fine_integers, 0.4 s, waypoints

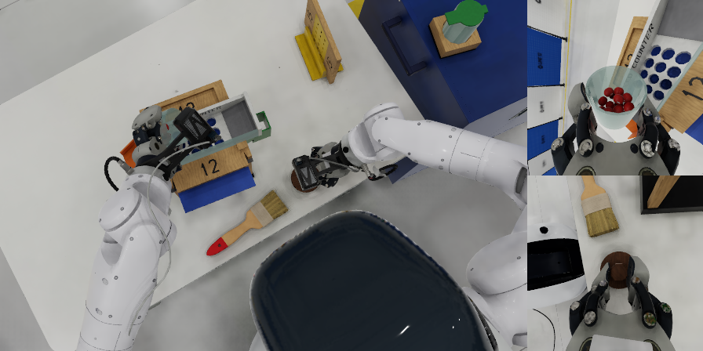R 349 -173 38, 17 64 -75, 97 -25 1, 28. L 534 33 306, 63 -48 -61, -75 -17 -64, 75. Camera 195 47 1314, 16 -11 -98, -56 -83 0
34894,-17286,3800,-20459,-15949,-7784,2763,53422,3338,30577,-19026,19372,-13131,7531

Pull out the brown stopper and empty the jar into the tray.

34781,-17403,3625,-20502,-15966,-7711,0,53073,2604,30346,-16727,19483,-11127,3506
